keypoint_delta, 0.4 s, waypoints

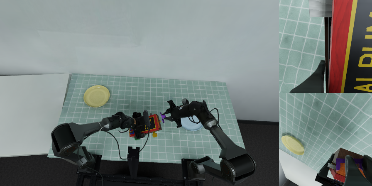R 167 818 363, -49 85 19, 34 39 -86, 16. L 44 898 328, 48 86 17, 15 12 -98, 87. Camera 1025, 2 85 53, 100 -3 0

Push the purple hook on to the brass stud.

R495507502503504486493492511 L500500500498498512502501487
